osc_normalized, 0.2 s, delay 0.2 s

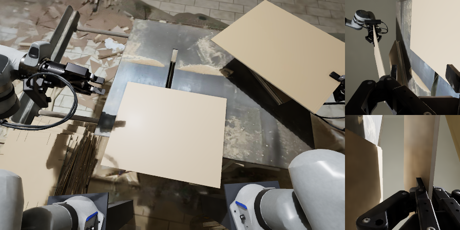R 394 -586 180, 77 63 -2, 2 0 100, 7. L 396 196 165, -19 -94 -28, 6 28 -96, 70. Camera 76 2 676, 38 -5 -92, -6 -100 3

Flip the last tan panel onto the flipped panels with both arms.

[-0.020, 0.183, 0.071, -0.006, -0.001, 0.118, 1.00, 0.042, -0.047, 0.078, -0.067, 0.011, 0.001, -0.60]
